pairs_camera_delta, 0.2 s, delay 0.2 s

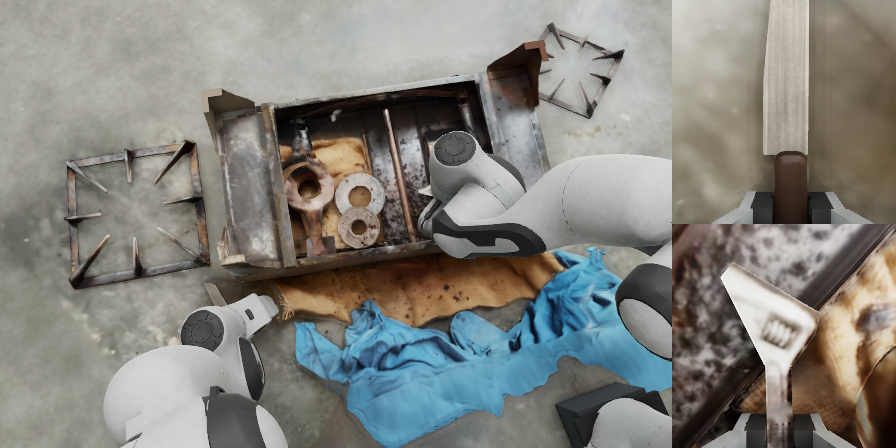R 258 -42 1073, 21 30 93, 63 -77 11, 13. L -209 229 1025, 0 21 98, 83 -54 12, 18. Camera 1062, 0 -21 -98

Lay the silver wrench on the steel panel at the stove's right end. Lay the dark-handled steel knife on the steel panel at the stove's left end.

R: position x=-8 y=-12 z=-38 rotation rx=-0.1 ry=+0.0 rz=-0.1 grip=-13 | L: position x=+0 y=-9 z=-47 grip=-18
